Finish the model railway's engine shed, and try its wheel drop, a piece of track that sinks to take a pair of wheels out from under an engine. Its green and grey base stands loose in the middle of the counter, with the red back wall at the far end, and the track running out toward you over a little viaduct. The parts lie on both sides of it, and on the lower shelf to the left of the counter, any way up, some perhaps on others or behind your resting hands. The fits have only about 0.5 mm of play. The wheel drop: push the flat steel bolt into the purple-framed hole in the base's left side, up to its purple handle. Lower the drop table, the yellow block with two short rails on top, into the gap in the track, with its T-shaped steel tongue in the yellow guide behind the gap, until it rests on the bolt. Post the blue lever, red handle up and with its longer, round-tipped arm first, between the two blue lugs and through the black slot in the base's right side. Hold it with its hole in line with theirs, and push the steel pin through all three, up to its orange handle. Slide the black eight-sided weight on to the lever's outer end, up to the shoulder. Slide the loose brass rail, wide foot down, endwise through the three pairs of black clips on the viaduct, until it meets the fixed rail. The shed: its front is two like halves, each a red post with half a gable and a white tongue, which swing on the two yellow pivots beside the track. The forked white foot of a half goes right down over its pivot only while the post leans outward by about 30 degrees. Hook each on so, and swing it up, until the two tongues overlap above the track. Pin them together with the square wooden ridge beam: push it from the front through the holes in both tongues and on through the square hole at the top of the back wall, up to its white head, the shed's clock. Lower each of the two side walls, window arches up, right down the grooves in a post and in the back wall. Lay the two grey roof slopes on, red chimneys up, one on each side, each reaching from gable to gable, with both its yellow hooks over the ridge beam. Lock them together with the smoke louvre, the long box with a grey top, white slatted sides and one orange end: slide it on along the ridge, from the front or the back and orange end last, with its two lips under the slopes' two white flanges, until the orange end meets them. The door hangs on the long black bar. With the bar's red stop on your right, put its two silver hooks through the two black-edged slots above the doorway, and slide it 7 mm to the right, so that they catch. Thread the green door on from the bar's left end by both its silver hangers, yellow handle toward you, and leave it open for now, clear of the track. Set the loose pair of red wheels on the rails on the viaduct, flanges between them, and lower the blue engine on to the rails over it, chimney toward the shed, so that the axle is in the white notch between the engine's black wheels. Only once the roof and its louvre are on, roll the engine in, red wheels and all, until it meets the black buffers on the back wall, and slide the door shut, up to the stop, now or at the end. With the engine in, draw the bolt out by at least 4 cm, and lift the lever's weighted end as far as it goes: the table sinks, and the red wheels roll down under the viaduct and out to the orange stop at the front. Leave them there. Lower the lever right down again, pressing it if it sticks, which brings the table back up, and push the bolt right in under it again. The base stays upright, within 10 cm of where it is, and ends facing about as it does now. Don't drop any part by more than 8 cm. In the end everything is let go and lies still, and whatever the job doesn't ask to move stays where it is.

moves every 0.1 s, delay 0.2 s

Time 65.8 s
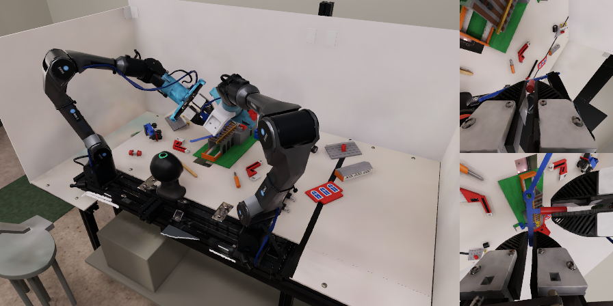C535 R501627479501570571426453548010 L486628477578558475563425520012

hold
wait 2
R501488487
R501476474499501501500
R506480469497508506513
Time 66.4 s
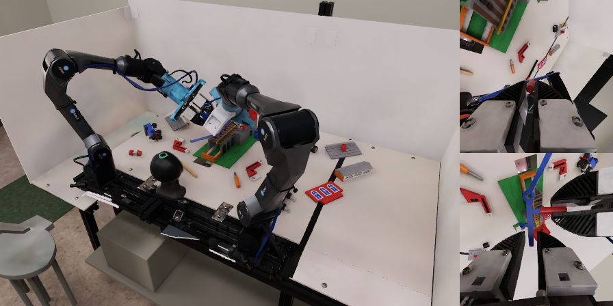C535 R501626479501570571426452548021 L486628477578558475563425520012

R511489471496514511513
R514502477494518514507
R514508481494520515500
R513512483494520515500
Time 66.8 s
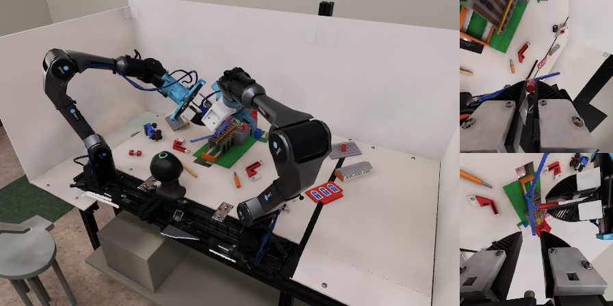C535 R503620471501571571435447554033 L486628477578558475563425520012

R513515484494521515500
R512517484493521515500
R512519485493521515500
R511520485493521514500
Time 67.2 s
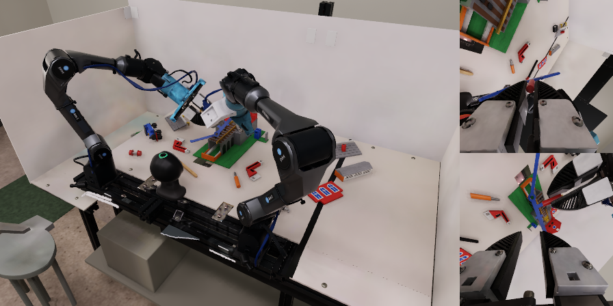C535 R505622466503574567458440568034 L486628477578558475563425520012

R510521486493521514500
R509522486493522514500
R509523486493522513500
R508524487493522513500
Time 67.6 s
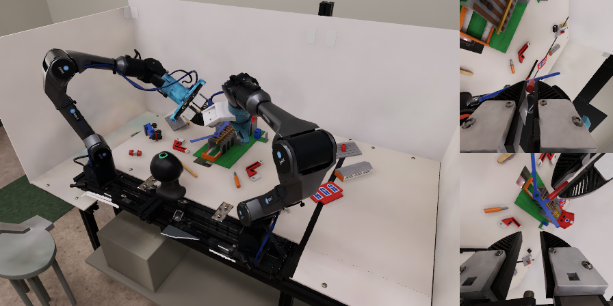C535 R508627462504579562485439578034 L486628477578558475563425520012

R508525487493522513500
R507525487493522513500
R505525488493522513500
R504524488493522512500
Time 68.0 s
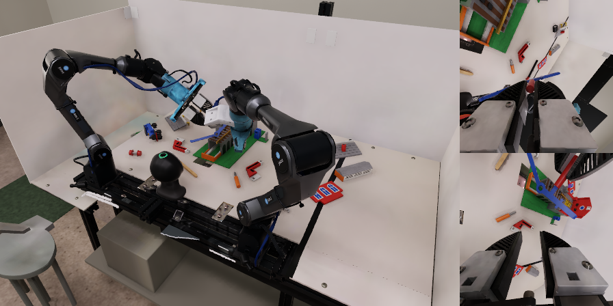C535 R510634458506583555514444582034 L486628477578558475563425520012

R504524489493522512500
R503525489493522512500
R502525489493522512500
R501524490493522512500
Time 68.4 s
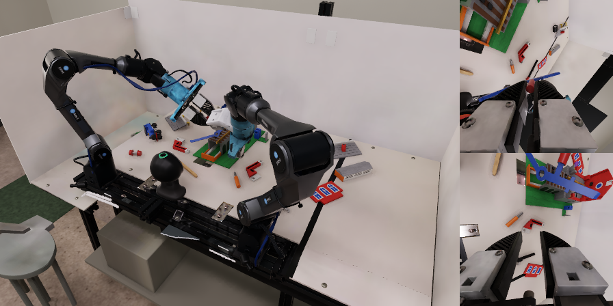C535 R511640455506587549541453578034 L486628477578558475563425520012

R501523490493522512500
R500522490493522512500
R499521490493522511500
R499520490492522511500
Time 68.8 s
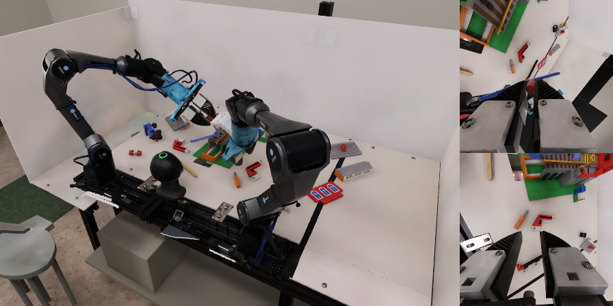C535 R511646452505590543563464569034 L486628477578558475563425520012

R499519490492522511500
R498518490492522512500
R497517490493522512500
R496516490493522511500
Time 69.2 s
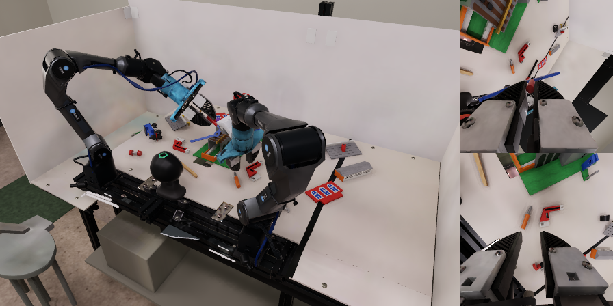C535 R510651448503594535584479550034 L486628477578558475563425520012

R495515491493522511500
R497516494494516508500
R498516497495511505500
R499515499496506503500
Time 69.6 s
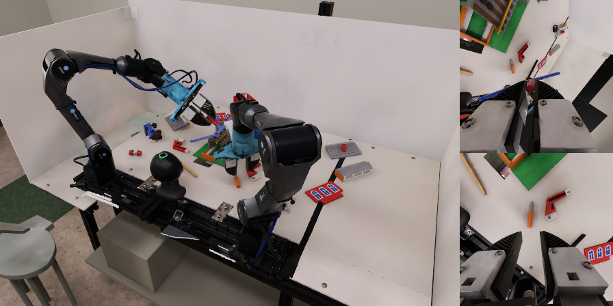C535 R508655446499595530595492531034 L486628477578558475563425520012

R500514499497504502500
R501514499497504502500
R500514499497504501500
R500513499497504501500
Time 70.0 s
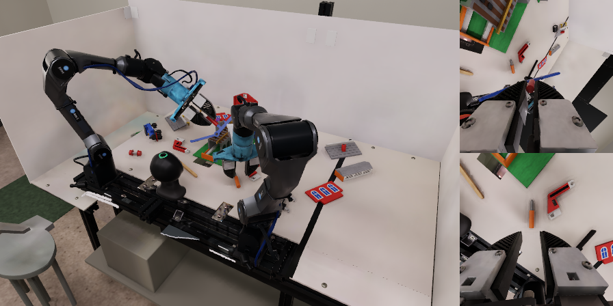C535 R507659446496596528598498521034 L486628477578558475563425520012

R500510498498502501500
R501508497
R501506497
R502505497
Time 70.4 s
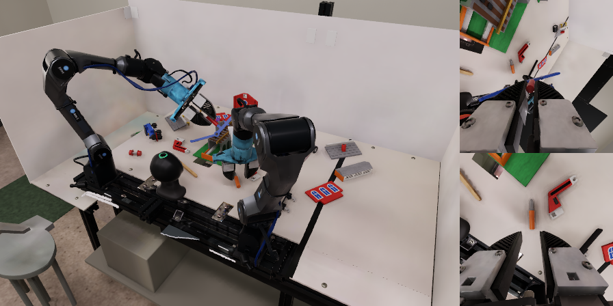C535 R507661447495596527598500518034 L486628477578558475563425520012

R502504498
R502504497
R501504498
R501503498
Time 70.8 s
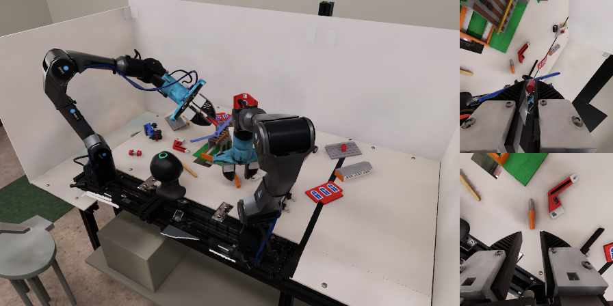C535 R507662446495596527599501517034 L486628477578558475563425520012

hold
hold
hold
hold
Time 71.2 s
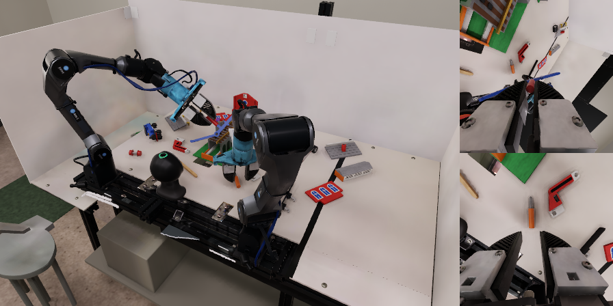C535 R507663446495597526598500518034 L486628477578558475563425520012

R499508503
R498515505500501500500
R498518506
R498516505501502500500
R498512505
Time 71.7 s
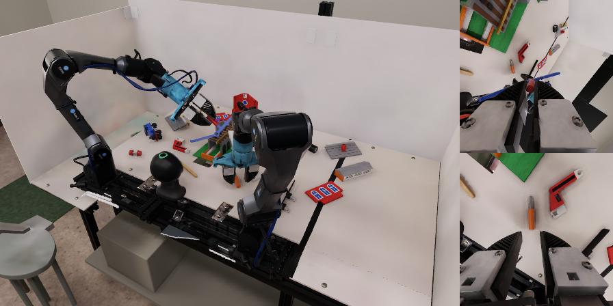C535 R507666446495597525598500518034 L486628477578558475563425520012

R498509505
R499508504
R500508504
R501508503
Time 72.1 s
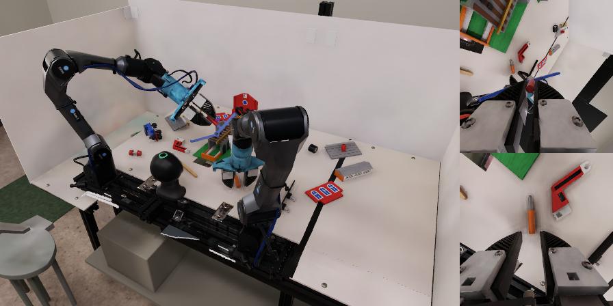C535 R506670448495597525599501515034 L486628477578558475563425520012

R501508503
R501505503
R501502502
hold
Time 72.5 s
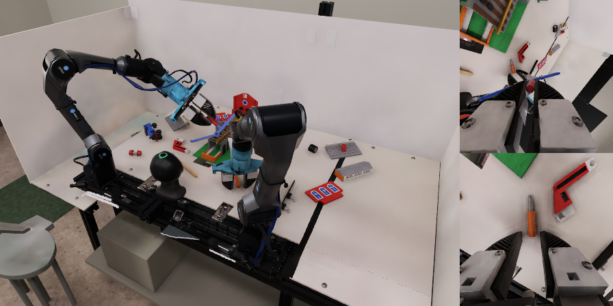C535 R506673448495597525599501515034 L486628477578558475563425520012

hold
hold
R501500501500501499466
R501500501500501499466
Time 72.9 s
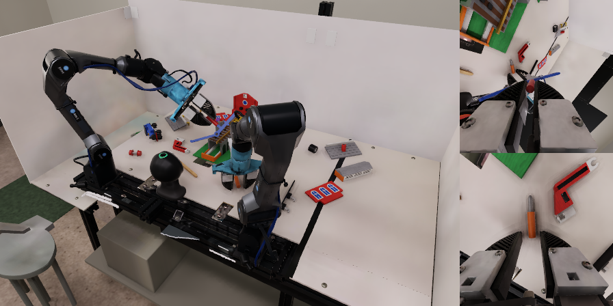C535 R506673449495597526599501515034 L486628477578558475563425520012

R500500500500501500481
R500499500500500500488
R499499500500500500488
R499500500500500500488
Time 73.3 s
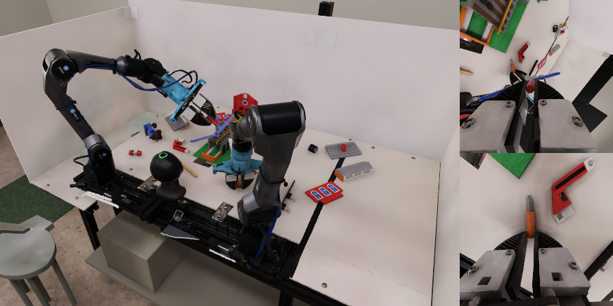C535 R507673449496597526599500514013 L486628477578558475563425520012

hold
hold
hold
hold
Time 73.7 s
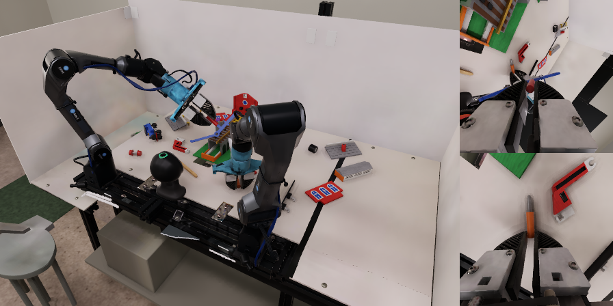C535 R507673449496597526599500515013 L486628477578558475563425520012

R499494500
R499489500
R499480500
R500472501
R500478501
R500487500
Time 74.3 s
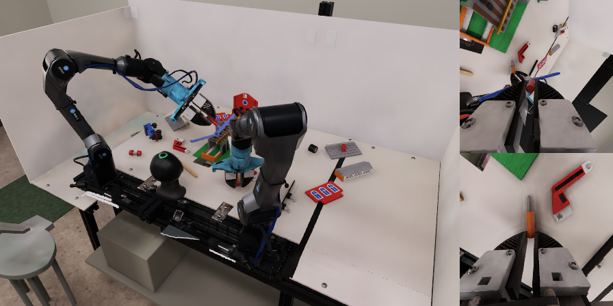C535 R506671448496597525599500515013 L486628477578558475563425520012

R499494499
R499496500
R499496501
R499496501
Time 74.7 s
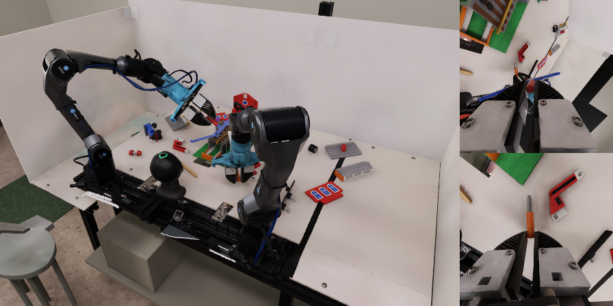C535 R507667449497597525599500515013 L486628477578558475563425520012

R499497501
hold
hold
hold
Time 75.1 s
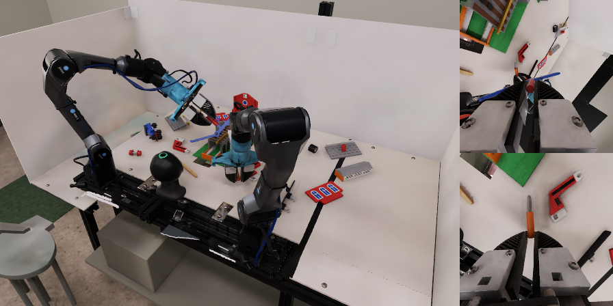C535 R506666449497597525599500515013 L486628477578558475563425520012

hold
L513498507504504501490
L526496514509507501490
L535494518512510501490
L537494519514511500490
L537495519514511500490
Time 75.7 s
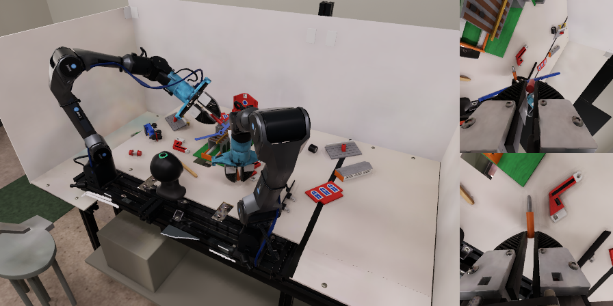C535 R506666449496597525599500514013 L490628480577559475564425517012

L537495518514511500490
L524497511510508500490
R499497510501502504490 L524497511511508499490
R498495521502506508490 L528497513512509499490
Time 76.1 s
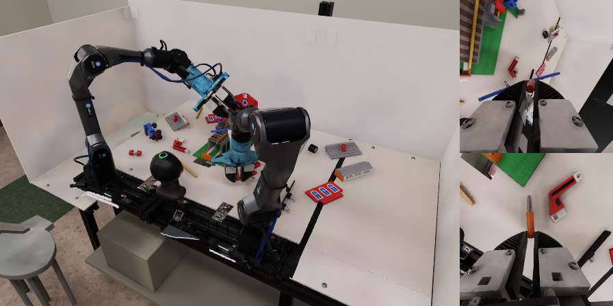C535 R506666449496597525599500514013 L503627488574563476565424500012

R497493529503508511490 L535496518515510498490
R497496522502506508490 L524496512511507499490
R498497522503506508490 L524498513511507499490
R499497524502508510490 L528498515513508499490
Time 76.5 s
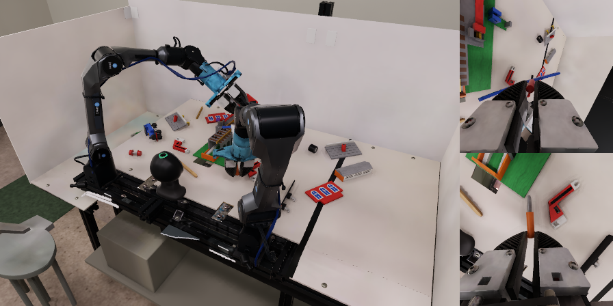C535 R505664454490596527599508509013 L514627493573565477563424485012

R500497528503509511490 L534498518515509499490
R500496529503510512490 L536501520516509499490
R501496529503510512490 L535503521516509499490
R502497527503510512490 L534505520516509499490
